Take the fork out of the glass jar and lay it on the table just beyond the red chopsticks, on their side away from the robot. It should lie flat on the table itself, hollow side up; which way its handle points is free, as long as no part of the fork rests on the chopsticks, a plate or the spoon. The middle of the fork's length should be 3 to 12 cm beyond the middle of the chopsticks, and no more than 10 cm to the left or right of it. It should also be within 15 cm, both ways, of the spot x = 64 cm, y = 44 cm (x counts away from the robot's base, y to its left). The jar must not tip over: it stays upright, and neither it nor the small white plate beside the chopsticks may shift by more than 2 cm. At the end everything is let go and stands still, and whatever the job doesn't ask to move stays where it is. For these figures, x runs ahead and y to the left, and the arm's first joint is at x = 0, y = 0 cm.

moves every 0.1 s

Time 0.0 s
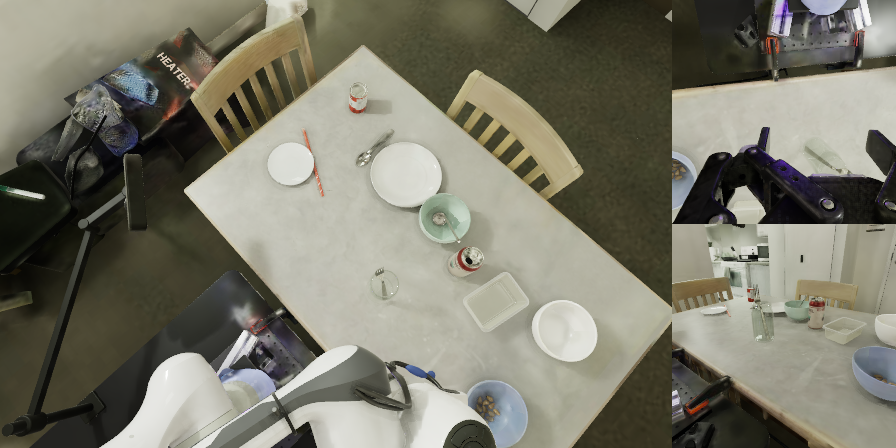C574 R513697230478597509442479579088e416612185

R505503514503493498500
R509506528506487496500
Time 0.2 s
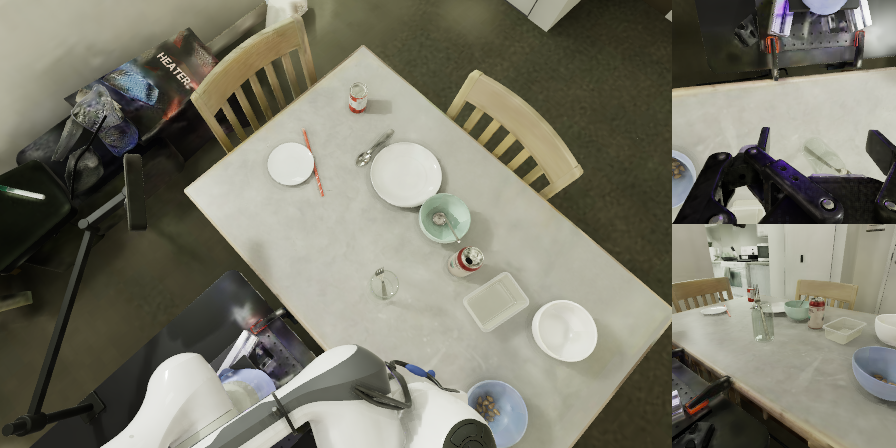C574 R514697231479597509440479577088e417612185

R510506531506486496500
R511508538508483496500
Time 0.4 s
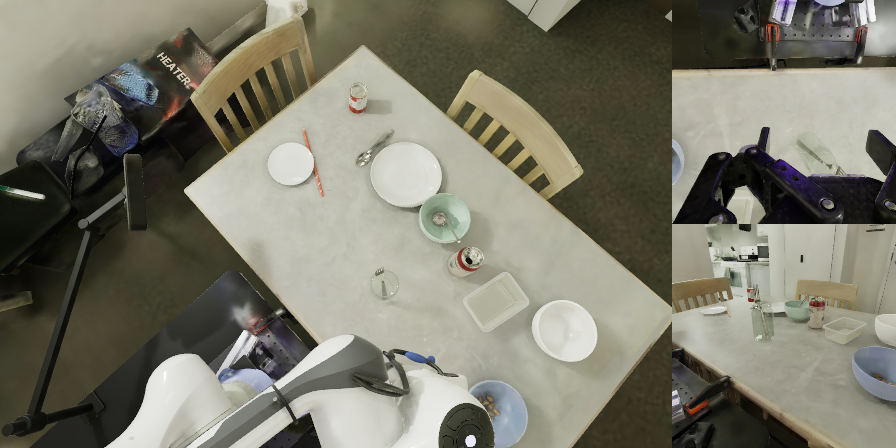C574 R515698236480597510434479572088e419611184

R513510542509480496500
R511508534508484496500
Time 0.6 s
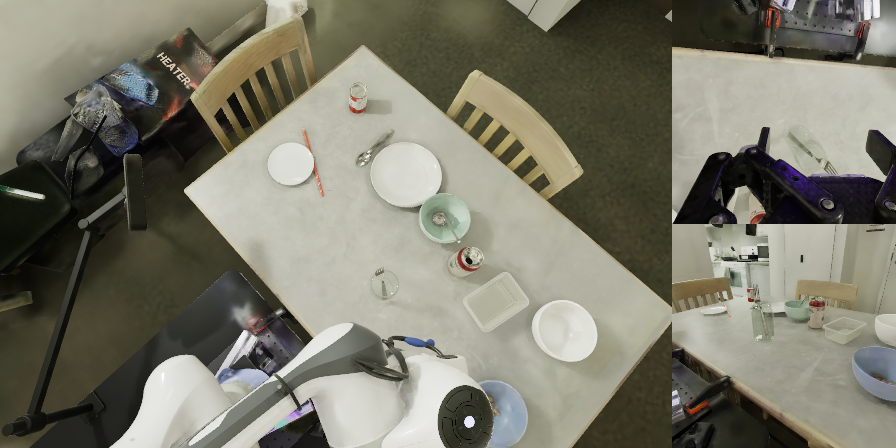C574 R516699241481598512427478565088e421610184

R512510536509482496500
R514511538510480495500
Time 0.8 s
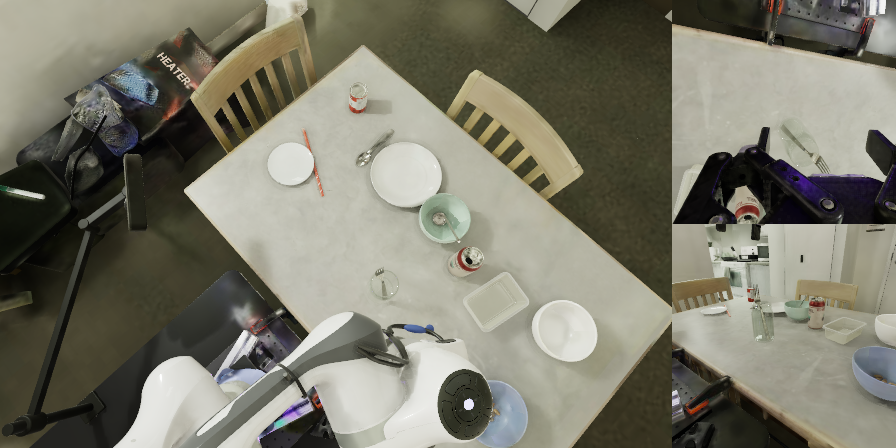C574 R518701246483598513421478557088e425609184

R515512543512476495500
R515514545512475494500
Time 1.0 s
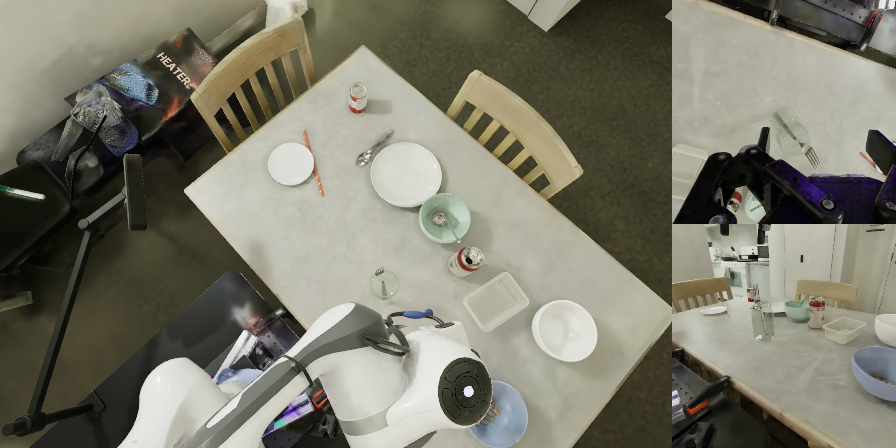C574 R520703252484597516414478546088e428608184

R515516544512474494500
R515516543512474494500
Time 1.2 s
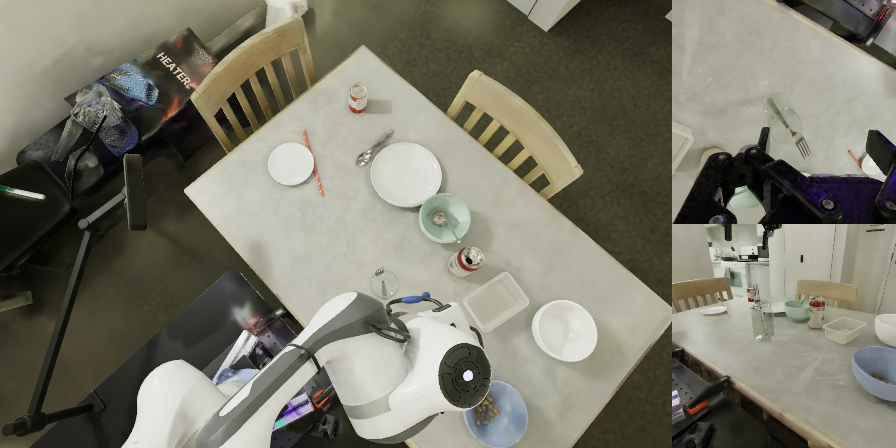C574 R521705258485597520408479534088e433607185

R515517540512474494500
R515517539512474494500
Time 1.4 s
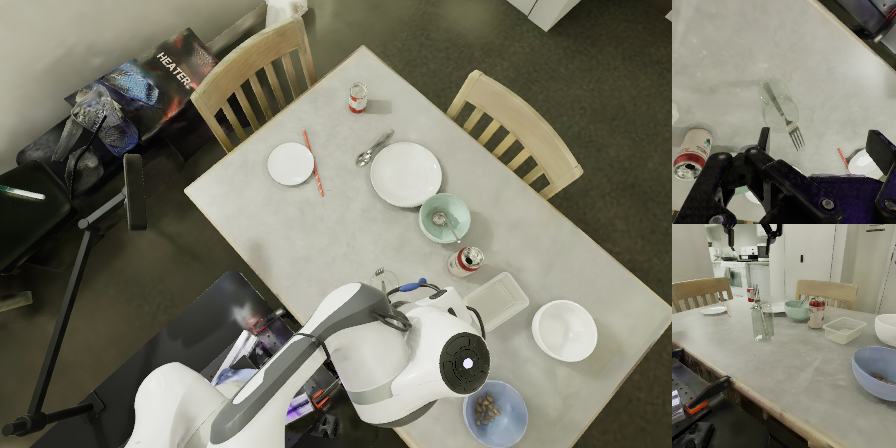C574 R523708264485596523404480520088e437606186

R515517537512474493500
R516517535512474493500
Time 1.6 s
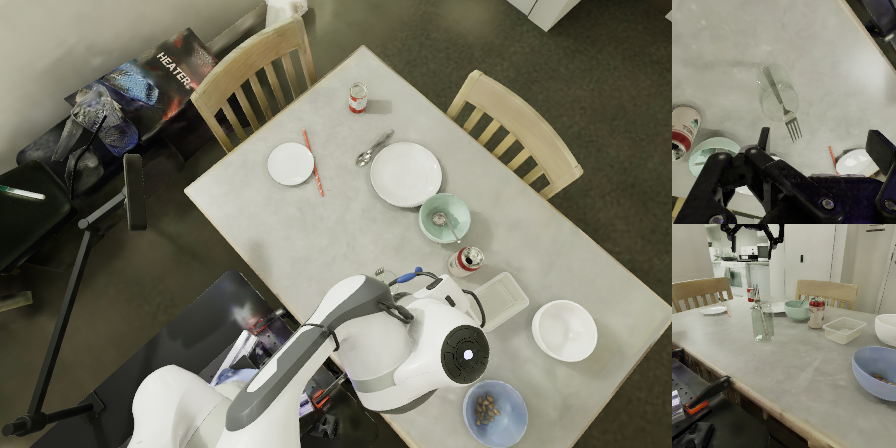C574 R524711269485595526402482506088e442605188

R516517533512474493500
R516518532511475493500
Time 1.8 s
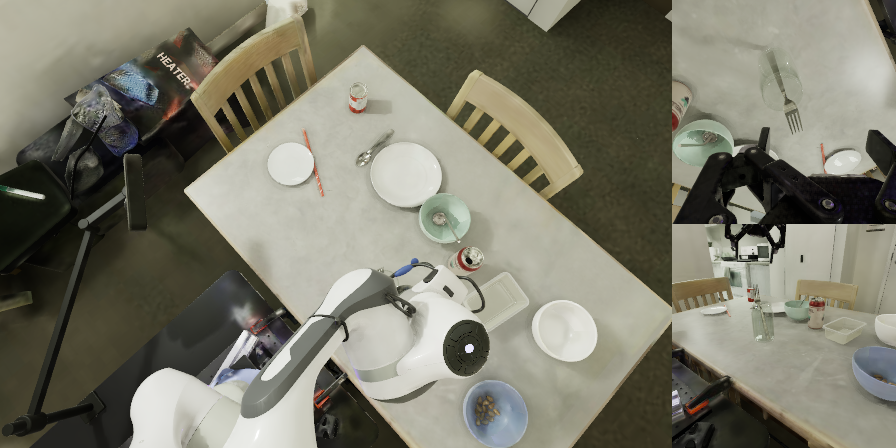C574 R525714274484594530401485493088e446605190

R514512523508482495500
R513512520507483495500
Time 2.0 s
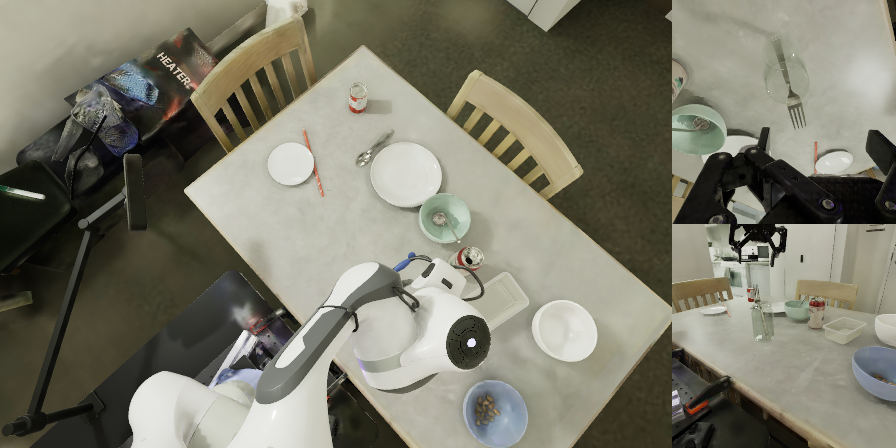C574 R526716277483593532402488483088e449604193

R512510519508484495500
R512510518508484495500
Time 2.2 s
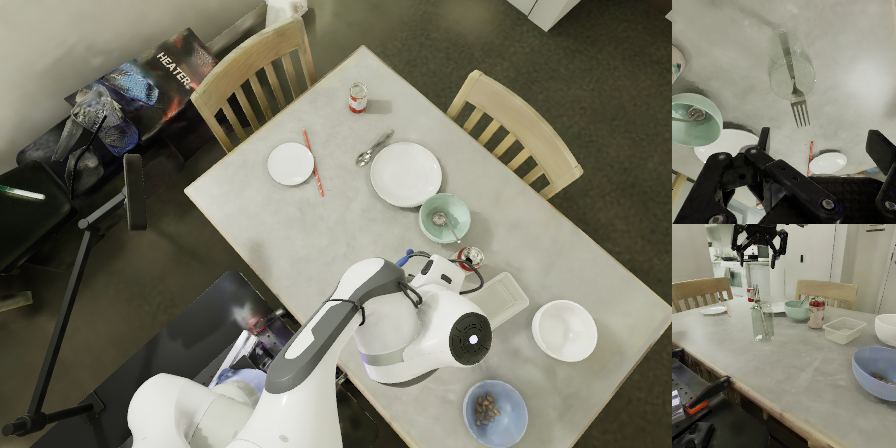C574 R527718279482593533404491475088e452604195

R510507514506489496500
R510507512505490496500
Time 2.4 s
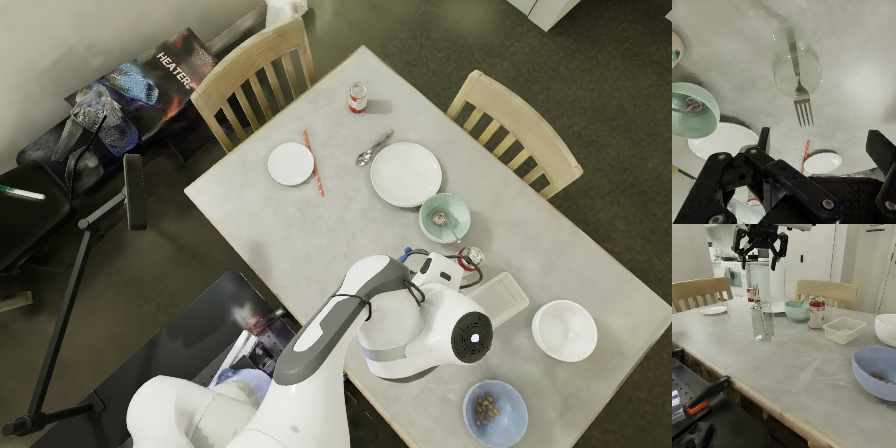C574 R527720280482592535405493469088e454604197

R509505511505491497500
R509505511505491497500
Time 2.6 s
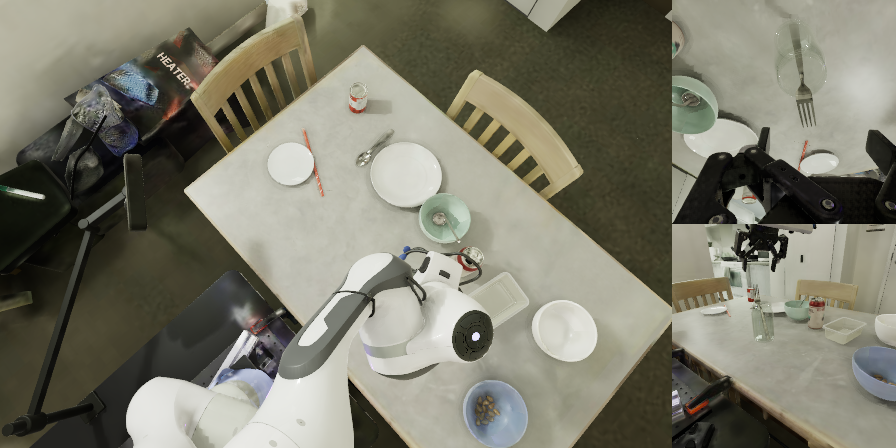C574 R527721281481592535407494465088e455603198

R509505511505491497500
R509506511505491496500
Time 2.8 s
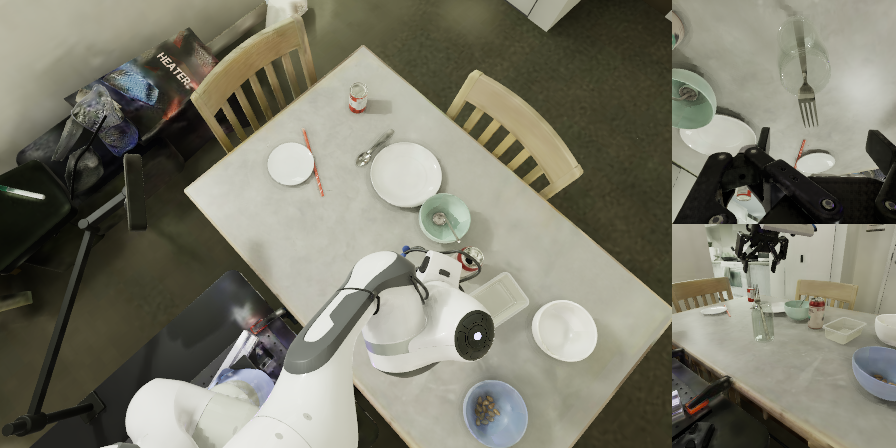C574 R528722282480591536408496461088e456603199

R509506511505492496500
R508504509504494497500
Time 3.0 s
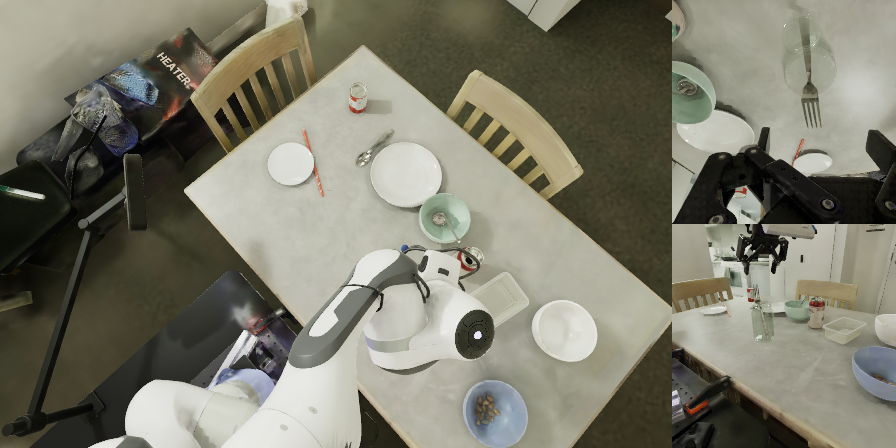C574 R528723283480591537410497457088e457603201

R508502507503496498500
R507499506502498498500
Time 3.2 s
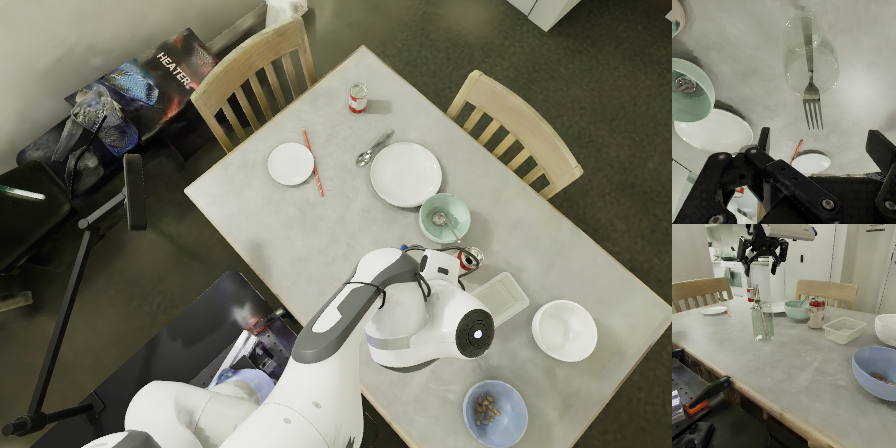C574 R528724284480591537410498456088e457603202

R507498505502499498500
R506497505
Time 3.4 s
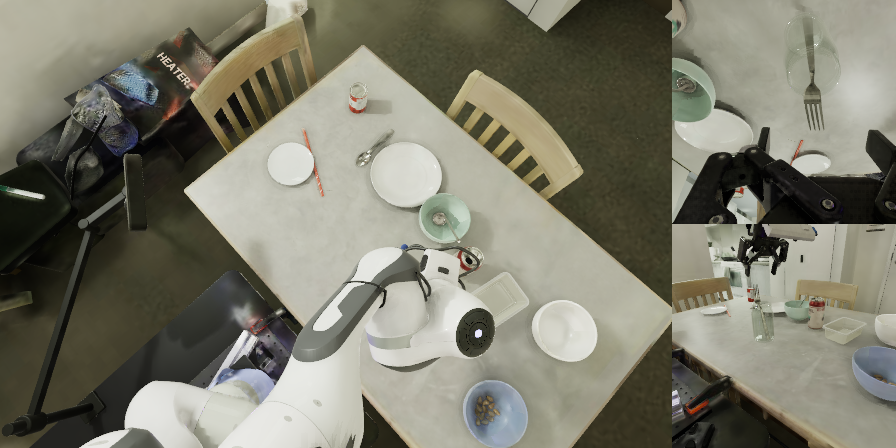C574 R529724284480591537410498455088e458603202

R506497505
R505498504
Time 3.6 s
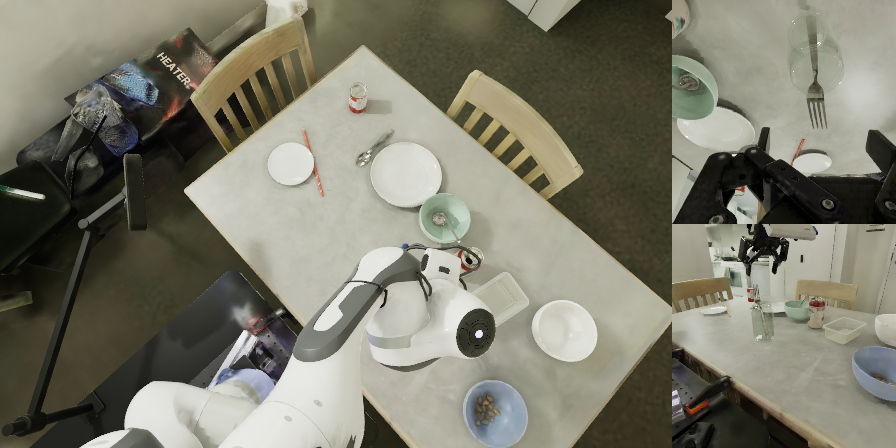C574 R529723285480590538411499455088e458603202

R503499503
hold
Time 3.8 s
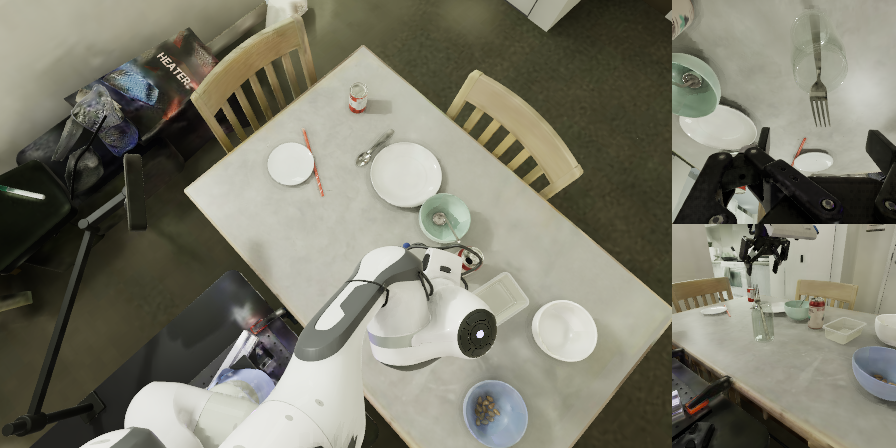C574 R530723285481590539411500455088e458603202

hold
hold
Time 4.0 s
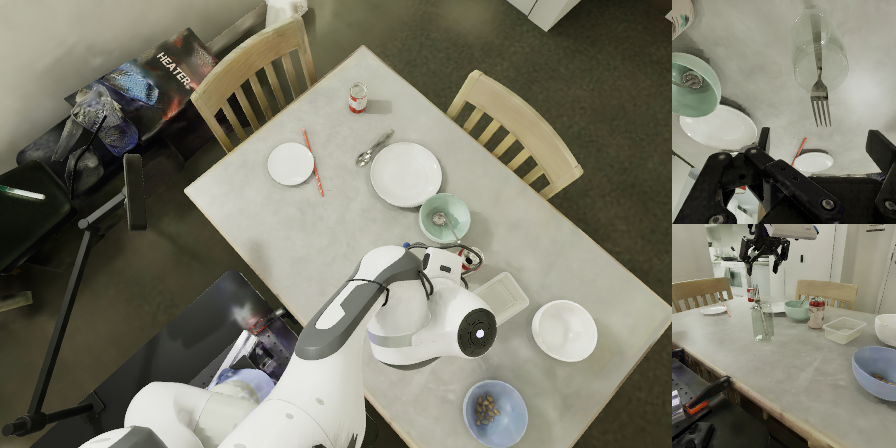C574 R530723285481590539411500455088e458603203

hold
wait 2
R494511495500500500463
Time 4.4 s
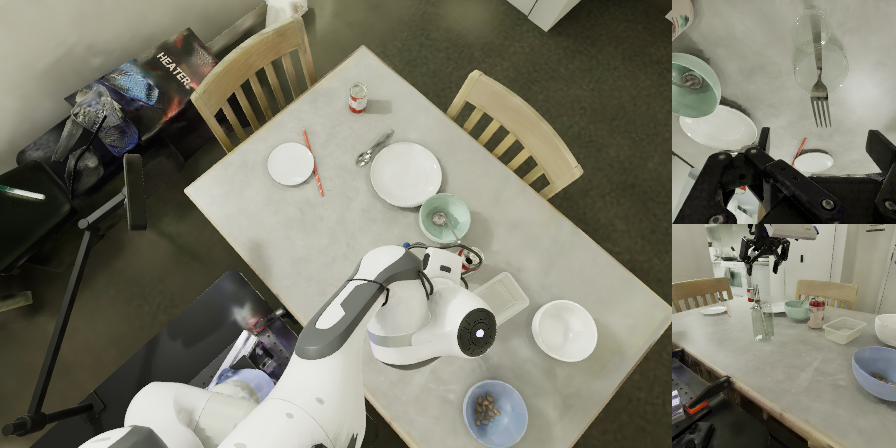C574 R530723285481590538411500455086e458603203

R488523491500500500463
R487523491500500500467
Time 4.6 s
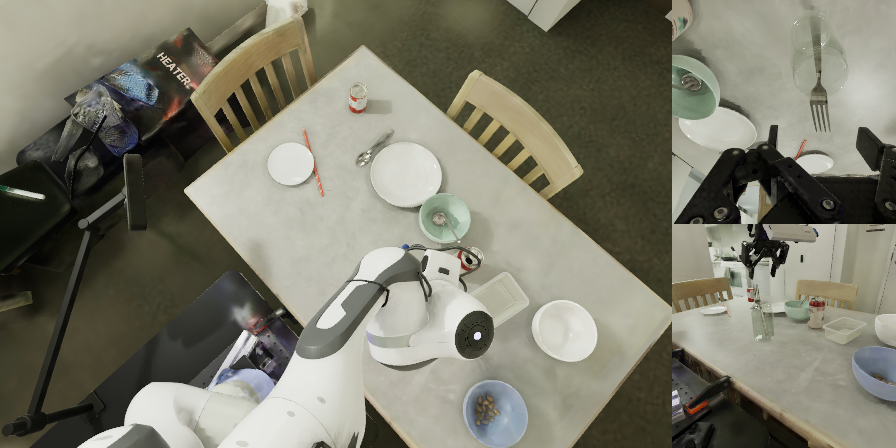C574 R529726284481590539411500455069e458603203

R487527497500500500477
R489526504500500500487
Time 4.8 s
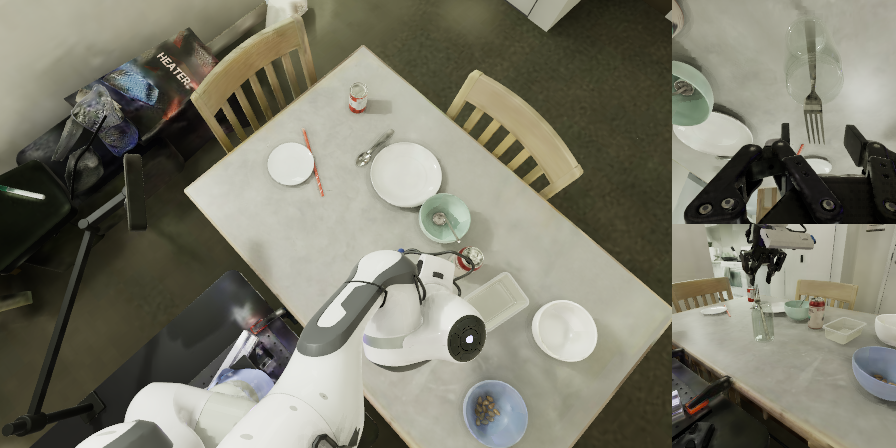C574 R528729284481590539411500455053e459603204

R491526508
R492525507
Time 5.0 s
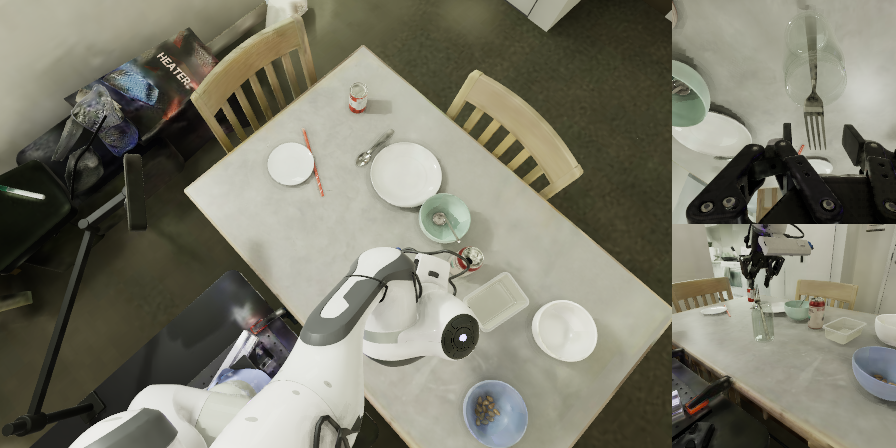C574 R526732285481590540410501455051e460603207

R494519503
R496516502
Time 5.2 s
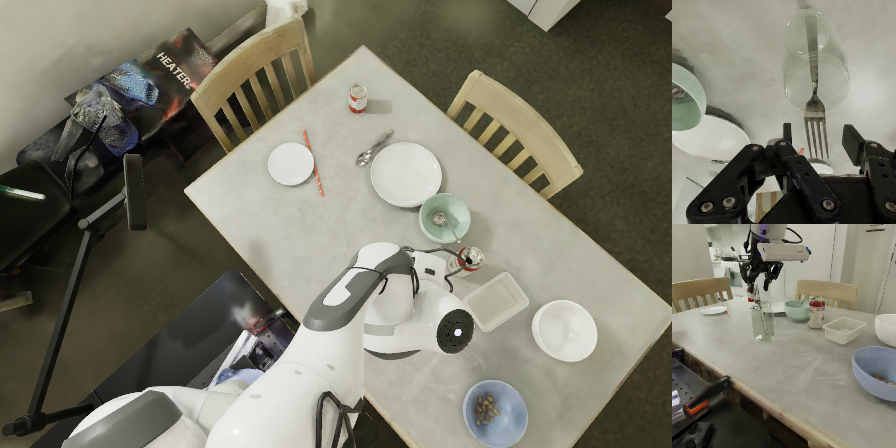C574 R526735286481590539411500455051e461603211

R496513502
R496511502
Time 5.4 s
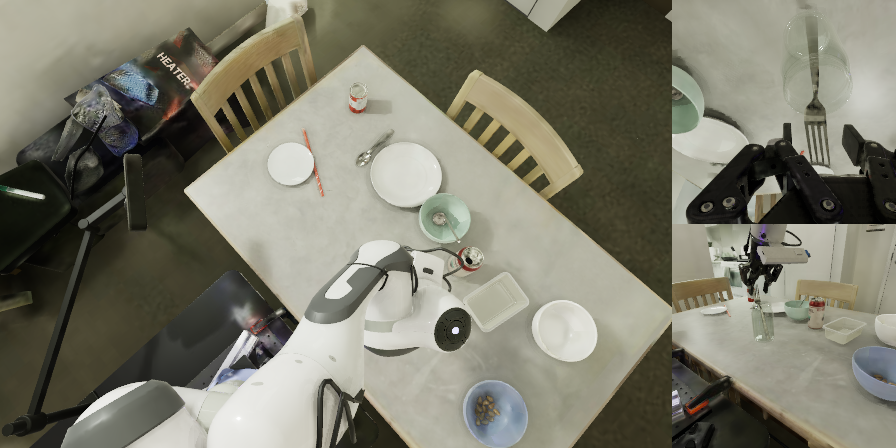C574 R526737287481590539411500455051e461603213

R496511502
R496511502
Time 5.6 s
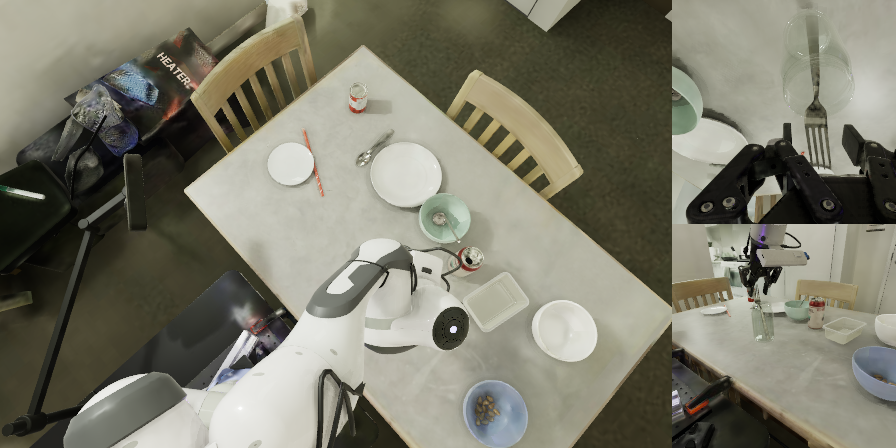C574 R525738287481590539411501455051e461603215

R497511502
R497510502
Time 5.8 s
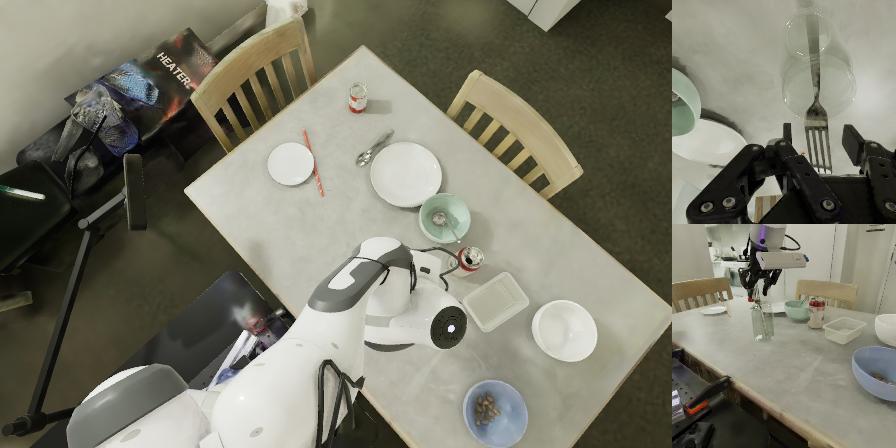C574 R525740288481590539411501455051e461603217

R498507501
R499504500
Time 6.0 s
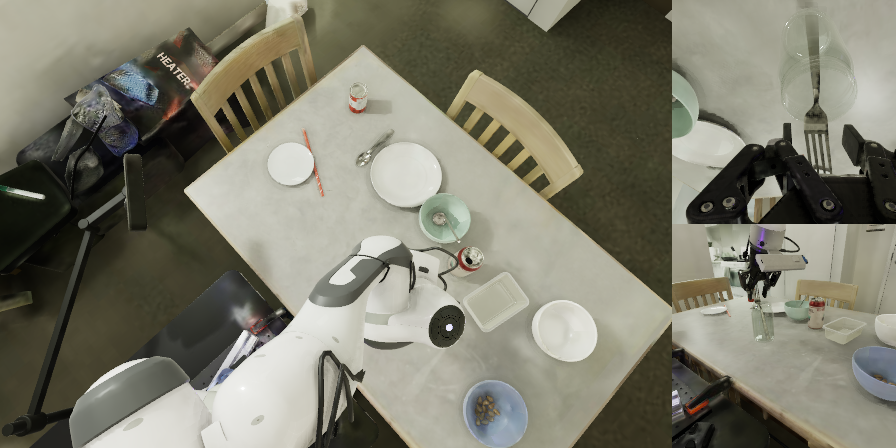C574 R524741288481590539411500455051e462603218

hold
hold
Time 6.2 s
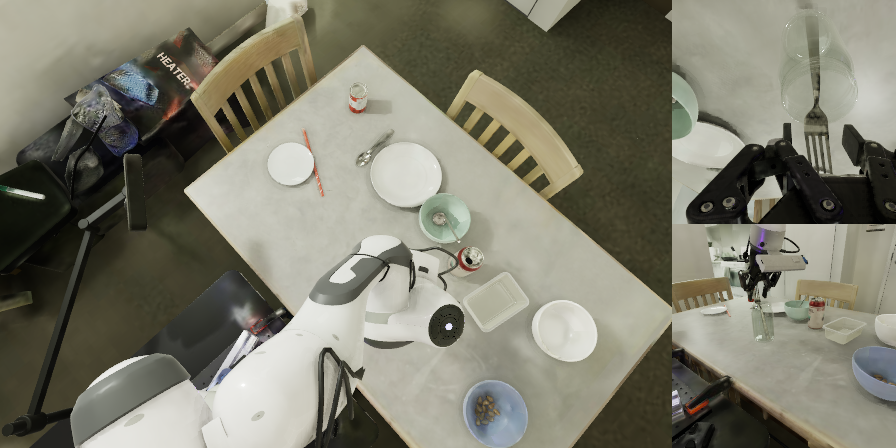C574 R525741288481590538411500455051e462603219

hold
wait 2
R499500501500500500460
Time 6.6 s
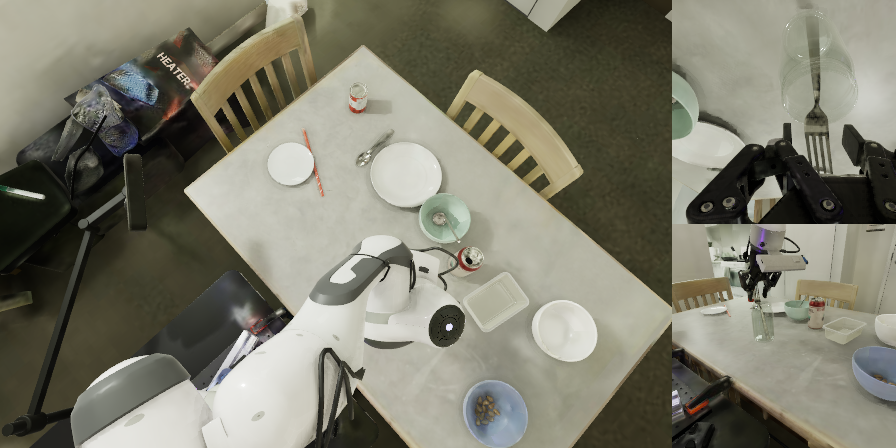C574 R525741288481590538411500455049e462603219

R499500501500500500460
R499500500500500500460
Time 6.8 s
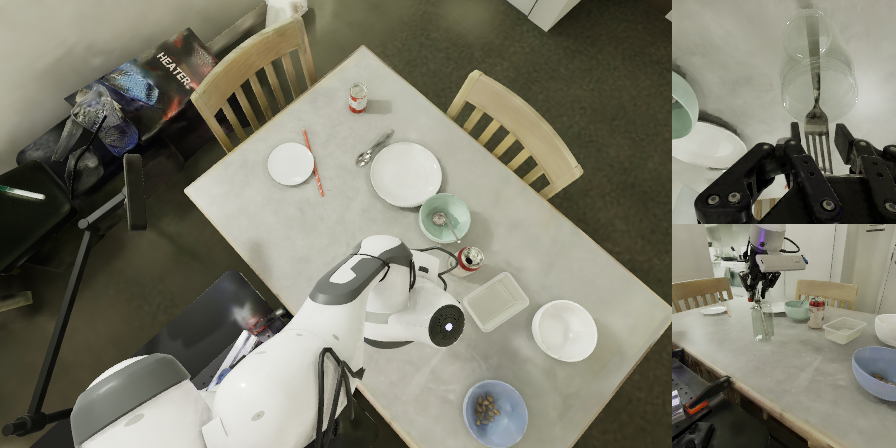C574 R525741288481590538411500455032e462603219

R499500500500500500463
R499500500500500500473
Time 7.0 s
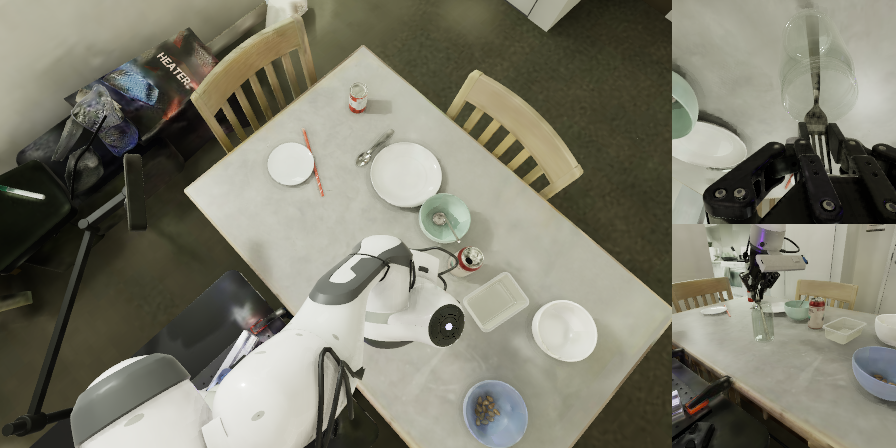C574 R525741288481590538411500455023e462603219

R499500500500500500478
R499500500500500500478
R499500500500500500478
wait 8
R497476504
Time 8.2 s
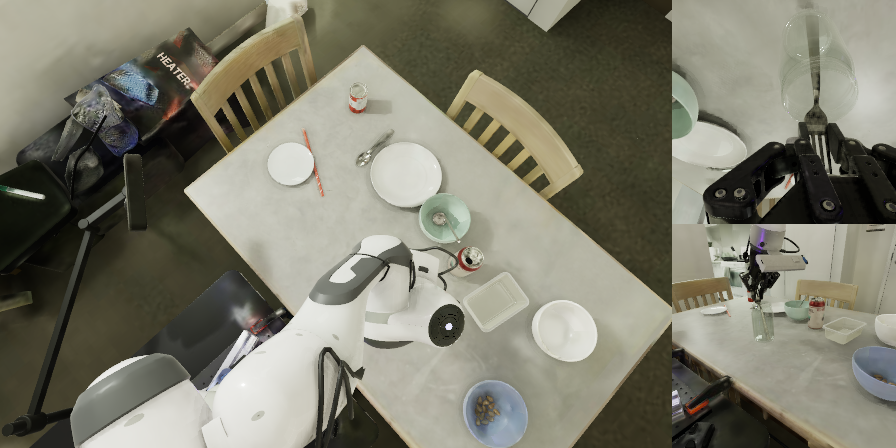C574 R524741288481591538411500455023e461603218

R495451508
R493428512
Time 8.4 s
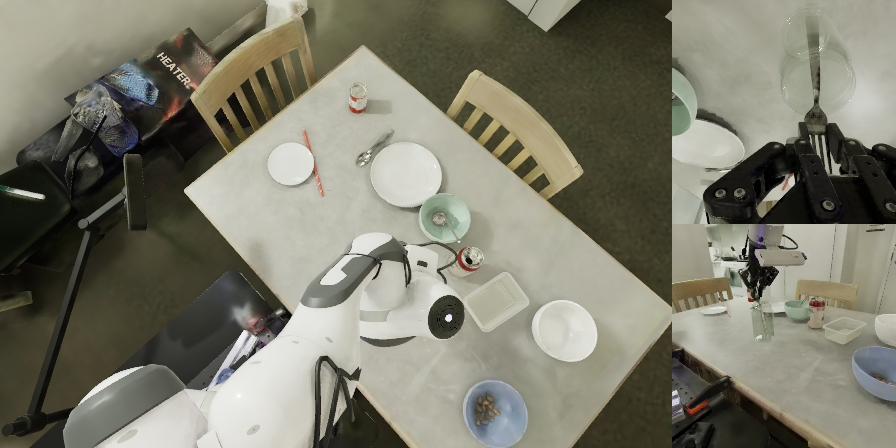C574 R524737289482592535411500454023e461603214

R493410514503502501490
R494428507504503502490
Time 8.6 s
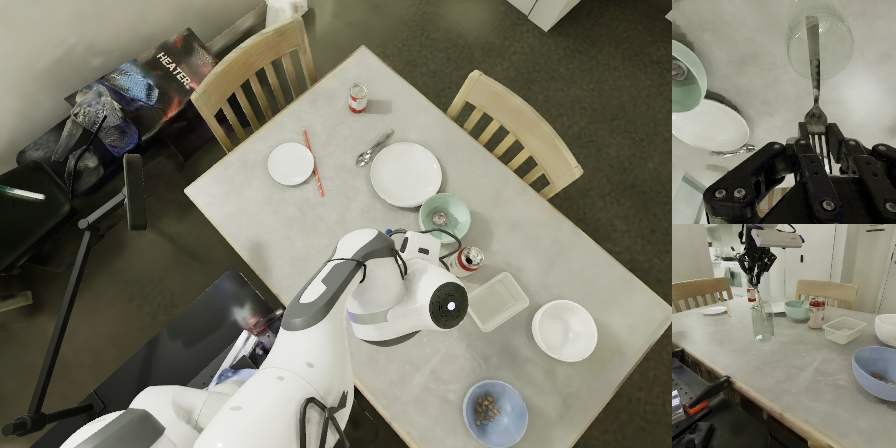C574 R523725293482591537411502454023e458603205

R494428502503503502490
R492430500500502503490
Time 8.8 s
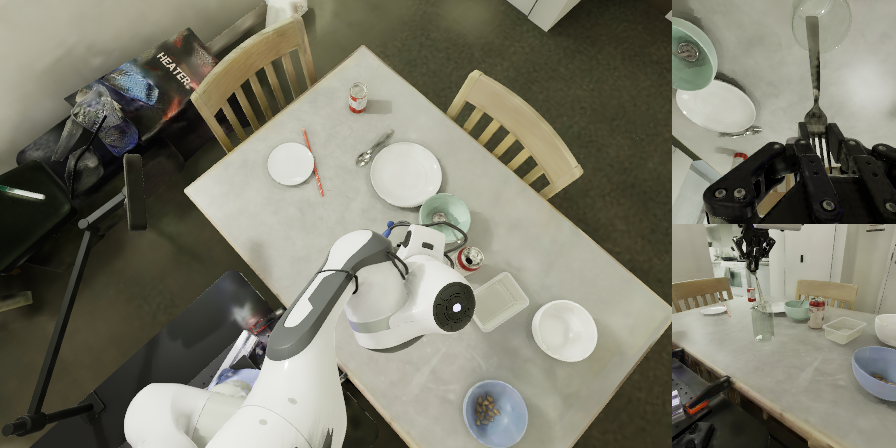C574 R522715295482590540411503455023e455604197

R492441500496508507490
R494452501493515510490
